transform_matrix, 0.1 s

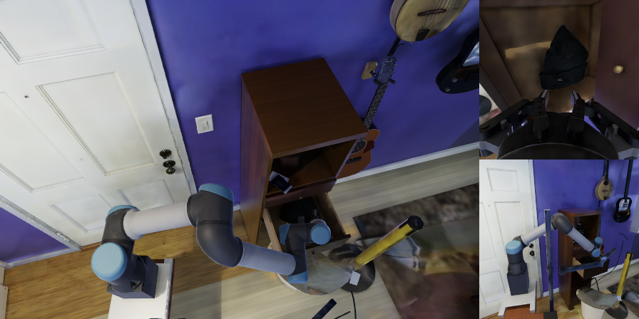R 808 241 -79, 16 49 -86, -6 87 48, 43. Camera 446 -258 1325, 1 51 -86, 100 -1 0
matrix: -0.985 -0.061 0.163 0.808 0.026 0.874 0.485 0.241 -0.172 0.482 -0.859 -0.079; gripper: 0.043

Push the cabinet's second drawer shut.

matrix: -0.985 0.006 0.175 0.805 0.093 0.862 0.497 0.228 -0.148 0.506 -0.850 -0.056; gripper: 0.042
